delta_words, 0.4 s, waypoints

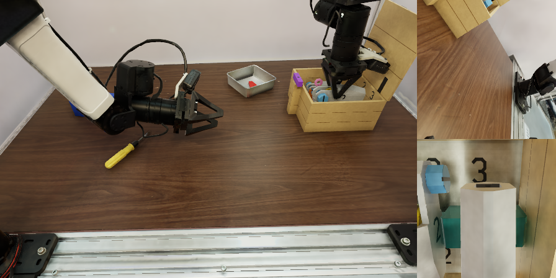R 307 356 577, 6 100 -2, 1 -2 -100, 25. L 1 359 478, 98 21 3, 19 -82 -54, 63. Camera 454, -2 66 75, 100 3 0

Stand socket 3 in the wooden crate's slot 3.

R down 34 away 8 tipaway 2 tipright 2 close 25 L right 0 tipaway 0 close 1
